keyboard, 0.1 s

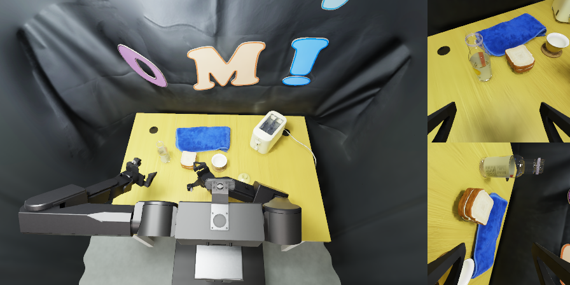R -100 1093 522, -51 43 74, -24 -90 36, 78. L -348 1047 500, 42 57 71, 86 1 -52, 99. Camera 1264, -1 85 53, 100 1 0

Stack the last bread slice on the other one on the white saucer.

R> z2
